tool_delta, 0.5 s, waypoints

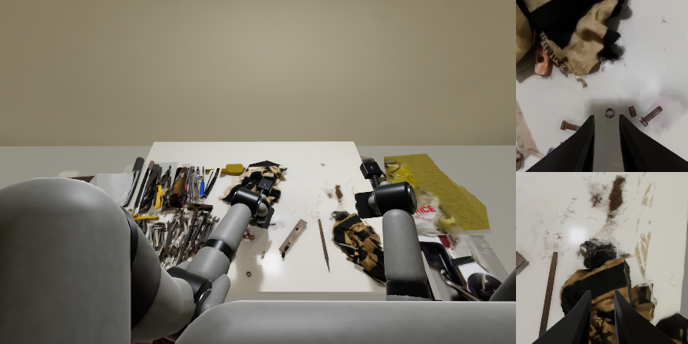R 296 597 444, -7 84 53, 99 0 13, 18. L 6 711 483, 19 89 41, 91 0 -41, 20. Base. Camera 738, 0 71 70, 100 0 0

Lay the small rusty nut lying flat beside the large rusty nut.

R500500500500500500501 L502501502501501500499
